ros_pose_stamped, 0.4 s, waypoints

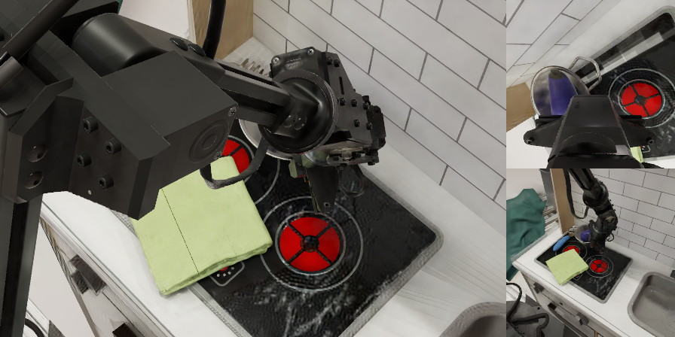R 321 58 53, 21 34 -92, -49 -77 -40, 7. Camera 38 -175 649, 35 37 -86, 72 -69 0
pose: {position: {x: 0.3209, y: 0.0580, z: 0.0533}, orientation: {x: -0.940, y: 0.274, z: -0.054, w: 0.198}}
gripper: {position: 0.0069}

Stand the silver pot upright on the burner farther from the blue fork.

pose: {position: {x: 0.3027, y: 0.0044, z: 0.0499}, orientation: {x: -0.966, y: 0.154, z: -0.031, w: 0.205}}
gripper: {position: 0.0000}
